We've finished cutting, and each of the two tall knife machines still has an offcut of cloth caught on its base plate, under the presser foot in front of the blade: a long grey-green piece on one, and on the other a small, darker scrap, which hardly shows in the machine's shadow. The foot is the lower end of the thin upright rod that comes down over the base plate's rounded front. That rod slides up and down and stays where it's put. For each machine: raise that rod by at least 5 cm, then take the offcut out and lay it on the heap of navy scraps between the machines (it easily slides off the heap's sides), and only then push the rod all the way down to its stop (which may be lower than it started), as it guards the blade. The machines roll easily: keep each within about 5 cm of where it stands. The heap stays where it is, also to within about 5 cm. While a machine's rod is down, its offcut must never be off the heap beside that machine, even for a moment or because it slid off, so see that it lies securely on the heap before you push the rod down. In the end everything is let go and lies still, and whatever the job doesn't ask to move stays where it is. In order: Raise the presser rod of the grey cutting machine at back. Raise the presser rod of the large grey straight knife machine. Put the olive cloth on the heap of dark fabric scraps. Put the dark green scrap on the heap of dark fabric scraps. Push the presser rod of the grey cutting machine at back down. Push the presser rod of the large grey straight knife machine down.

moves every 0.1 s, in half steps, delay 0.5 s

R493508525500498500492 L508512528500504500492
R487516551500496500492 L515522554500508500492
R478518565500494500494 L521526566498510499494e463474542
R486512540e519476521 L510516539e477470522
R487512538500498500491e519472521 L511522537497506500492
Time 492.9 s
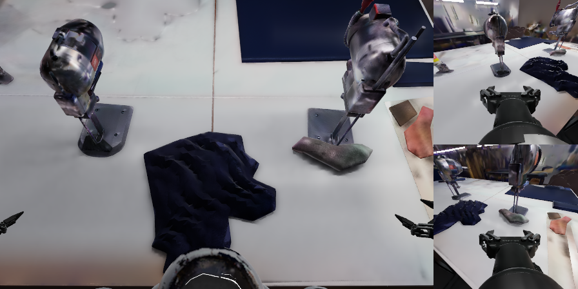C560 R650723329459558571587502549102e628694205 L357719324540555573588501452102e381693199

R489522548498498499491 L512526551500506500492
R481522562500494500493 L521528566500510500493
R487514538 L510518539
R488514540500498500492 L511516540500506500492
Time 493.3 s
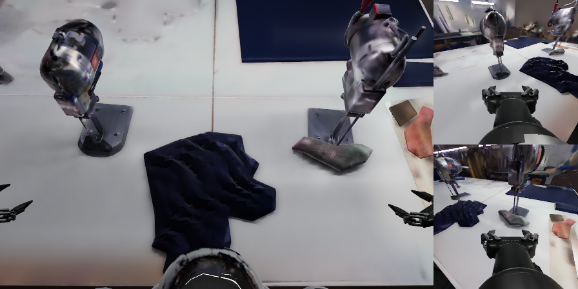C560 R648725338458557570586502551095e632693210 L360723333543555571585500448094e376691205

R488516552500498500492 L513522554500506500492
R479520563498494499494 L521528566498510499494
R488514540 L510518539
R490514538500496500491 L505518538500504500492
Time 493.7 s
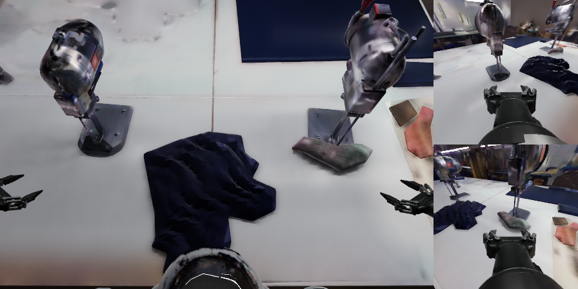C560 R645728348456557570585501552087e636689216 L363727343547556568582500443086e371687213

R488516552500498500492 L511522553500506500492
R482520563500496500494 L519528565499510502494
R487514538 L507518539
R491518536498498499491 L504520539497504500492
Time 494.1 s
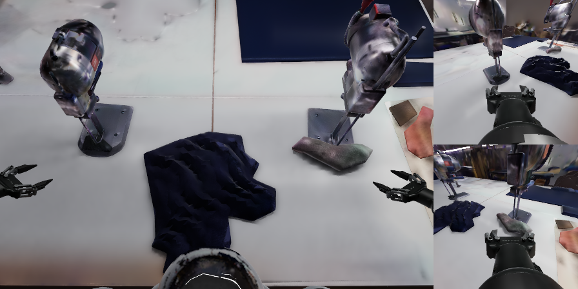C560 R642731358455557569584501554080e640687223 L367731354551556566579500439079e366684223

R489518551498498499492 L510524554498506499492
R482518563498494499494 L516528565500508500494
R491514539 L502524535
R494520536498498499491 L502526535496504502491
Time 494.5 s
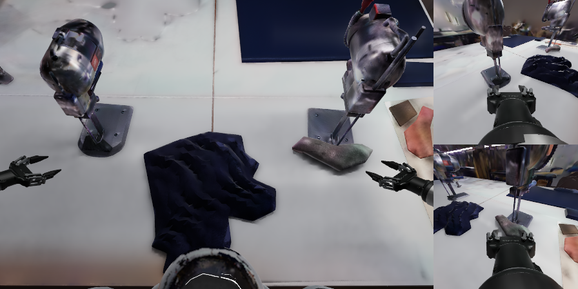C560 R640734367453557568583501556072e643683232 L370735364554556563576500435071e363680234

R489524548500498500491 L509526552497508500491
R484524554498496499493 L515528561499510502494
R491520536 L501526537
R496518527497498497492 L497522526497502503492
